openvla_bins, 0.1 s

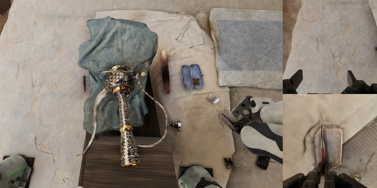R 502 164 624, 15 35 92, 75 -65 12, 10. L -713 -16 330, 5 -27 96, 100 3 -4, 88. Camera 685, -2 -20 -98

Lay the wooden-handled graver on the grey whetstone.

128 128 128 128 128 129 76 128 128 128 128 128 128 255
